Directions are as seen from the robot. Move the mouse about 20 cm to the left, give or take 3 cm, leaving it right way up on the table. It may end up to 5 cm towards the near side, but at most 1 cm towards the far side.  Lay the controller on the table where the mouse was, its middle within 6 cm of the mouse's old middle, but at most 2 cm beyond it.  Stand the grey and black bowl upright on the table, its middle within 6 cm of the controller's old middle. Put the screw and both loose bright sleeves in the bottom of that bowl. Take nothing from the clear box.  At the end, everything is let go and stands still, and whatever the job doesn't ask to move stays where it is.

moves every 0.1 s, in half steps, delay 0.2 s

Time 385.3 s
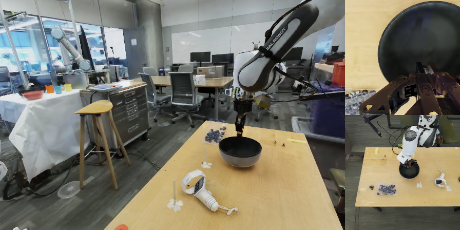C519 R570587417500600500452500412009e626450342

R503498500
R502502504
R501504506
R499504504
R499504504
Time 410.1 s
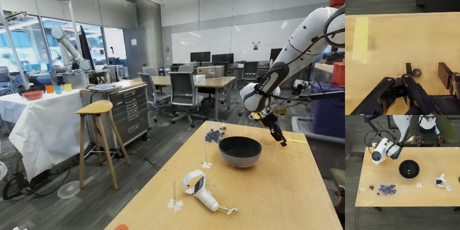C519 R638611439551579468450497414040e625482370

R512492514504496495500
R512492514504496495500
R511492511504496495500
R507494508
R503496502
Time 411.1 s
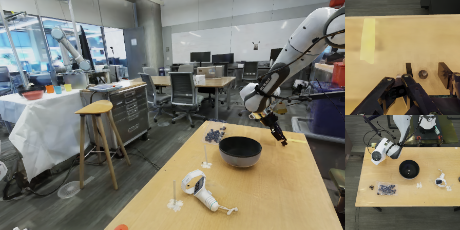C519 R640611441554579470452499412040e625482370

hold
hold
hold
R500506497
R500512497
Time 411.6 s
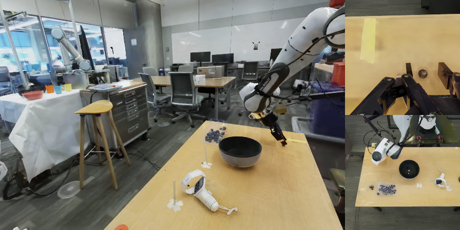C519 R639611441554579470452500412040e625482370

R500514497
R500514497
R498512499
R497510500
R497508500500500500495
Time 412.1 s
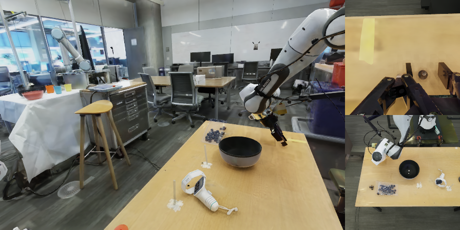C519 R640611441554579470452500412040e625483370

R497506500500500500495
R496506502500500500461
R496504502500500500465
R496504502500500500467
R496502502499500502477
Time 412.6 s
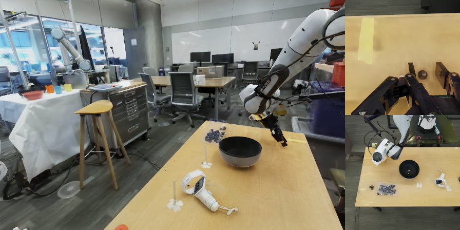C519 R640612440554578470452500412028e625483370

R498502503499500502486
R498502503499500502493
R499502502499500502493
R500502500499502502493
hold
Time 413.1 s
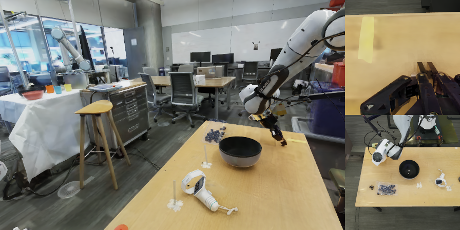C519 R639612440554579470452500412007e624483370

hold
hold
R500502497
R494482498
R491464498
R465432496
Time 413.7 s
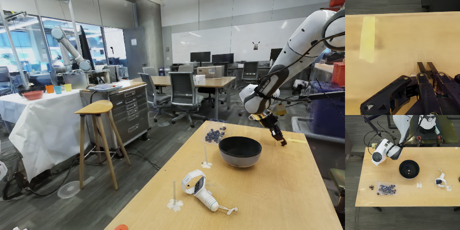C519 R639612441554579470452500413006e625483370

R442402491500500503493
R409384484501500506493
R388376472502500507493
R388392465504502508493
R400412459506502509493
